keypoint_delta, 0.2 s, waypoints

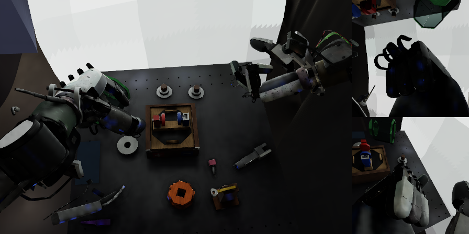R 159 536 478, -33 41 85, 65 -55 52, 45, tips 39 106 68, 42 36 74, 23 74 2, 36 73 -13, 47 71 -29. L -90 503 302, 82 49 29, -47 29 83, 57, tips 33 -114 79, 31 -30 82, 25 -73 17, 41 -70 5, 56 -67 -8. Camera 690, 0 86 50, 100 0 0

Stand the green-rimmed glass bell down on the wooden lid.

R500500500497503497504497503t500499500i500500500 L467507491483501523510478521t500498500i500502500
